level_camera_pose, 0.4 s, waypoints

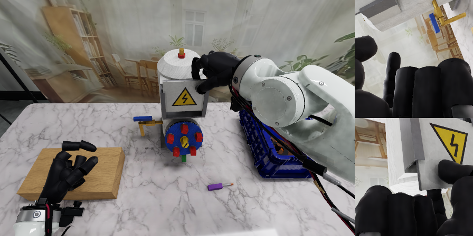R 47 285 388, -71 70 10, -4 10 -99, 5, tips -6 -151 189, 1 -153 180, -30 -138 95, -13 -136 83, 2 -128 80. L -211 392 240, 86 -24 45, -41 19 89, 24, tips -32 151 185, -21 172 180, -29 139 86, -18 136 76, 1 130 70. Camera 624, 0 73 68, 100 0 0
R512571347429570510496510401005t500500500i500500500m500500500r500500500l500500500 L447598310586476545459519589024t500500500i500500500m500500500r500500500l500500500

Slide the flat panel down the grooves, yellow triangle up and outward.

R511575347429570509496509401000 L447598310586476545459519589027
